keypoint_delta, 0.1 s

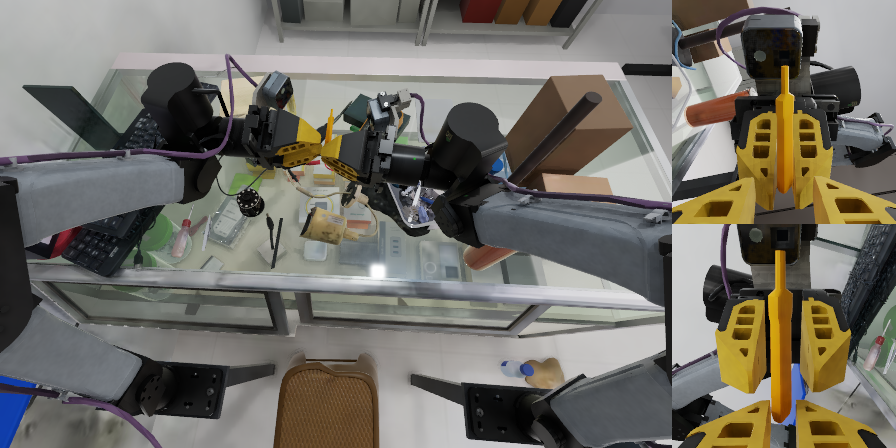R -16 343 272, -98 -2 18, 3 97 25, 8. L -39 339 289, 100 1 -9, -2 -97 -24, 25. Camera 585, -2 91 42, 100 2 0

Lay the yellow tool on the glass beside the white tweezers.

R500500500500505502500495499 L511494505500496507500504510
